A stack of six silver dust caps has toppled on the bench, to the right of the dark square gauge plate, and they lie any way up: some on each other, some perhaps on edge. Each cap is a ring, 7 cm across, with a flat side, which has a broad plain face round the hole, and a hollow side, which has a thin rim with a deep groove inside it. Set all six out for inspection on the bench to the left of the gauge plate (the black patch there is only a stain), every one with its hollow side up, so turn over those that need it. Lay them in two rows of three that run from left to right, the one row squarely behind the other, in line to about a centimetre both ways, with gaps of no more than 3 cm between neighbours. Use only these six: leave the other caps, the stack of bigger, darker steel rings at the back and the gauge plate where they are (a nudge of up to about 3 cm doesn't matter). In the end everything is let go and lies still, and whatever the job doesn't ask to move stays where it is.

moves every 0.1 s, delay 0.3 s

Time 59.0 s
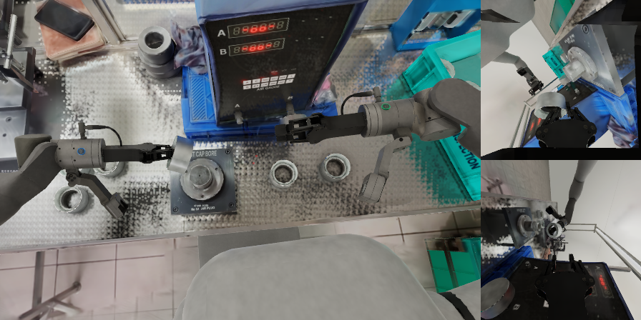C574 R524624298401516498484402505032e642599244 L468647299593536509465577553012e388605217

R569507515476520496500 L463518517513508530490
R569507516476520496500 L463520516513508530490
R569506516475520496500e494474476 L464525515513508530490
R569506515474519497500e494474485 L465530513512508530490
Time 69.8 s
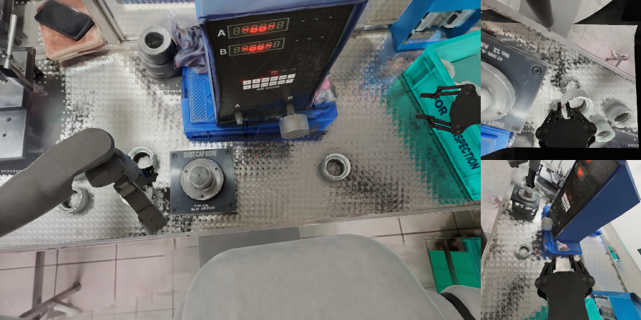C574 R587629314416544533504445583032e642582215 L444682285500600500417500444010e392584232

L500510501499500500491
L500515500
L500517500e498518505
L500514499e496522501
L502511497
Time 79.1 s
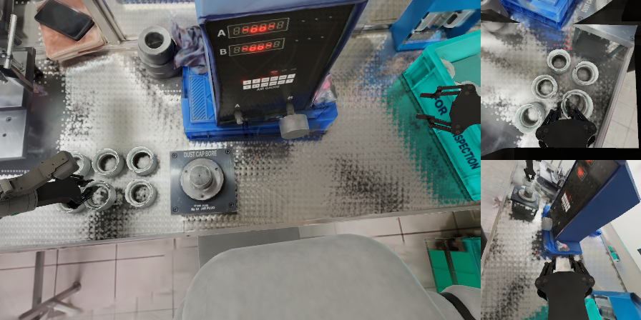C574 R587629314416544533504445583032e642582215 L412680286545584531557500417012e392589194

L502505501499500500490
L502511502498500501490
L502516502
L502518501
L501515500
L501511499
L500505500499500500514
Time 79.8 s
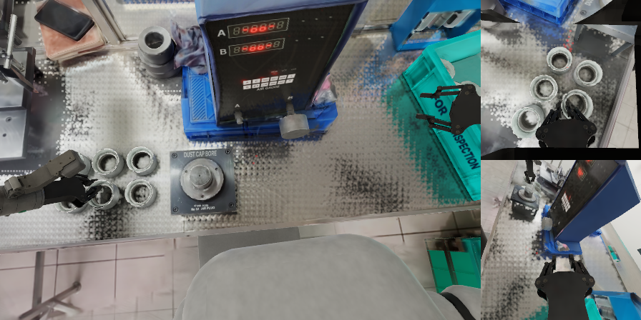C574 R587629314416544533504445583032e642582215 L413685287544585530557500418012e391591196

L500502500499500500513
L500500500500500500511
hold
hold
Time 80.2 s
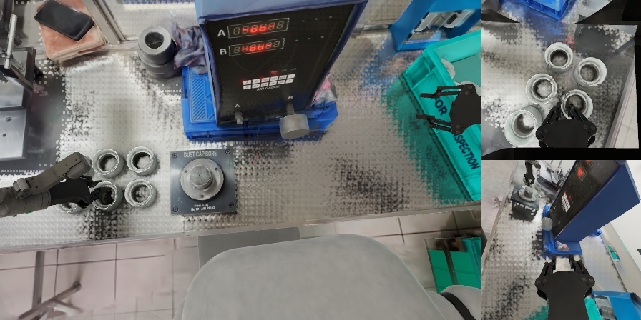C574 R587629314416544533504445583032e642582215 L413688287544585529557499418022e390592197

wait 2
L498494498
L496488497
L489473497501498499527
L484462495502497498527
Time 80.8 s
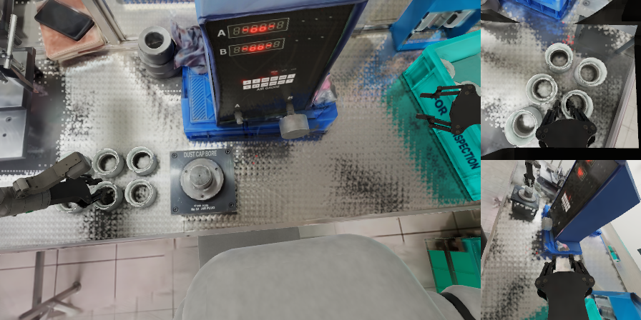C574 R587629314416544533504445583032e642582215 L413688287544585529556499417023e390591197

L470452499506492496518
L462446503508489493500
L459452509508487493500
L464459515509487493500e505492493
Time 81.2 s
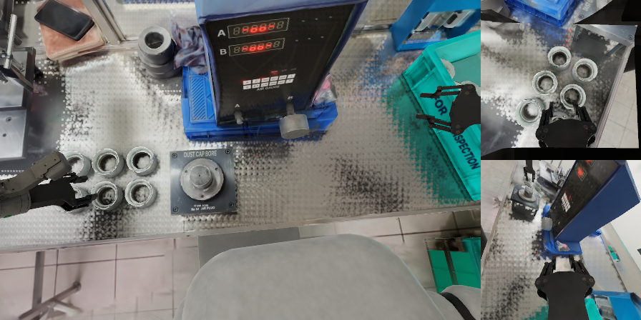C574 R587629314416544533504445583032e642582215 L409677284546583532559498419048e393588192

L478473515506491495500e501495499
L487486511502495498500
L497494507
L500497503
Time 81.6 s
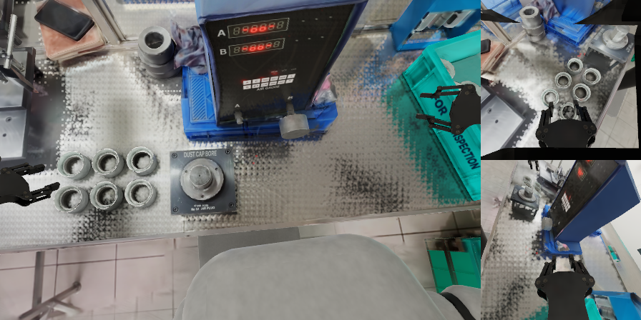C574 R587629314416544533504445583032e642582215 L394658288547573550573500431050e395584186

L501498501
L501498501
L500499501
L500499501
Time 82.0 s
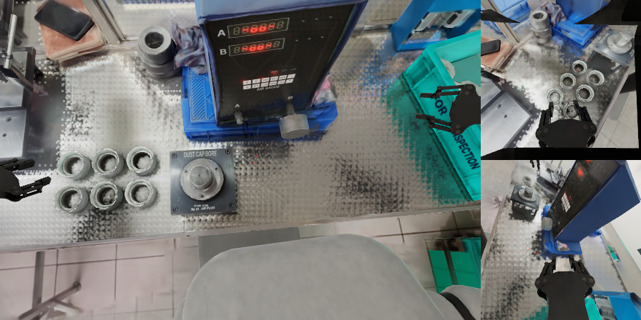C574 R587629314416544533504445583032e642582215 L393657289547573551574500432050e395584186

hold
hold
hold
hold
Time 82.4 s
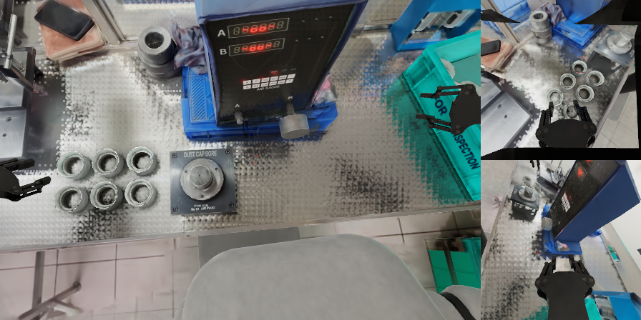C574 R587629314416544533504445583032e642582215 L393656290547572551574500432050e395584186

hold
hold
hold
hold
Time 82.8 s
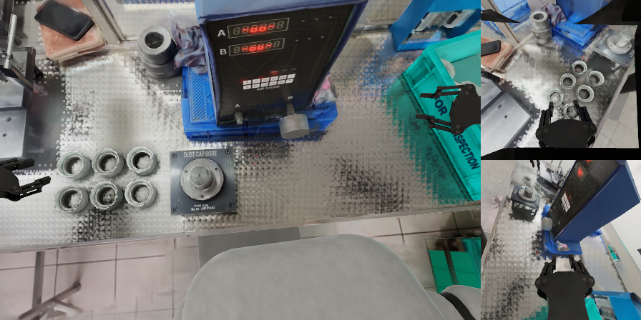C574 R587629314416544533504445583032e642582215 L393656290547572551574500432050e395584186

hold
hold
hold
hold
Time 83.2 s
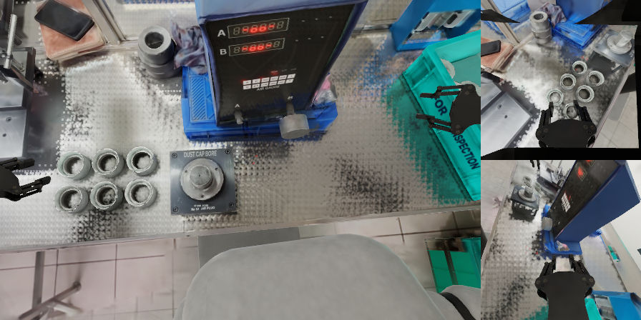C574 R587629314416544533504445583032e642582215 L393656290547572551574500432050e395584186

done
